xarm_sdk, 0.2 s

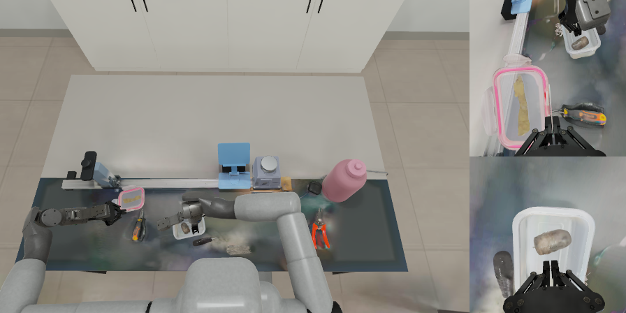R 312 157 26, -4 13 -99, 95 30 0, 3. L 344 413 142, 25 -70 -66, -97 -16 -20, 2. Camera 68 -9 1262, 42 -1 -91, 0 -100 1
right.set_servo_cartesian([311.9, 156.7, 26.2, -179.9, -7.9, 107.5])
right.set_gripper_position(40)
left.set_servo_cartesian([344.4, 412.8, 142.0, -163.5, -46.2, -92.8])
left.set_gripper_position(24)

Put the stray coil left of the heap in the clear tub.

right.set_servo_cartesian([310.9, 158.9, 27.9, -179.9, -7.9, 107.5])
right.set_gripper_position(216)
left.set_servo_cartesian([344.5, 412.6, 142.0, -163.4, -46.2, -92.9])
left.set_gripper_position(0)
